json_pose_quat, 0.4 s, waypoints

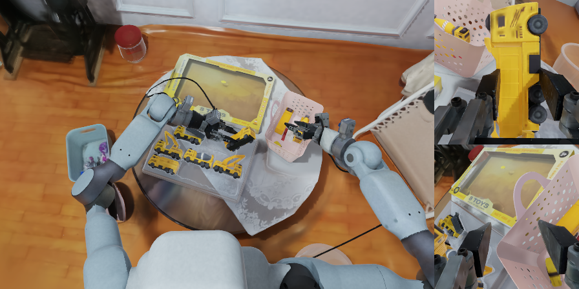R 530 -318 239, 64 53 -56, 33 -84 -42, 49. L 490 -111 208, -25 -89 -38, -94 14 30, 37. Camera 65 -37 1254, 36 0 -93, -2 -100 0
{"right": {"position": [0.530, -0.318, 0.239], "rotation": [0.271, -0.880, -0.070, -0.384], "gripper": 0.049}, "left": {"position": [0.490, -0.111, 0.208], "rotation": [0.493, 0.604, -0.570, 0.260], "gripper": 0.037}}

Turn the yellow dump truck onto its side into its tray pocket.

{"right": {"position": [0.606, -0.356, 0.173], "rotation": [0.100, -0.942, 0.170, -0.271], "gripper": 0.048}, "left": {"position": [0.521, -0.064, 0.109], "rotation": [0.230, 0.580, -0.770, 0.134], "gripper": 0.024}}
